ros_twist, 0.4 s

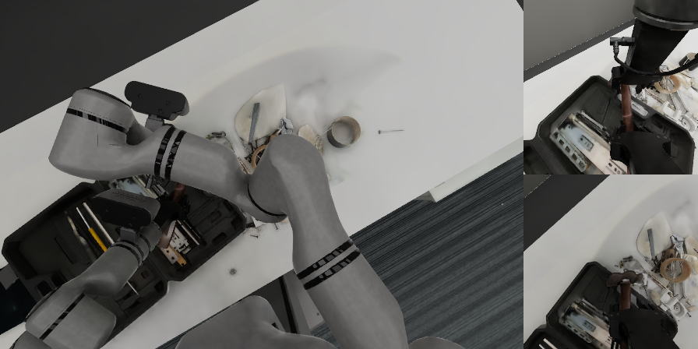R 390 -72 126, 0 0 -100, -68 -74 0, 47. L 332 -11 100, 33 -33 -88, -70 -72 0, 25. Camera 246 -192 706, 6 -5 -100, -49 -87 1

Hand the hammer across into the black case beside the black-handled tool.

right_twist: {linear: {x: -0.130, y: -0.002, z: -0.016}, angular: {x: 0.06, y: 0.15, z: 0.44}}
right_gripper: {position: 0.047}
left_twist: {linear: {x: -0.012, y: 0.108, z: -0.002}, angular: {x: 0.00, y: 0.00, z: 0.35}}
left_gripper: {position: 0.000}
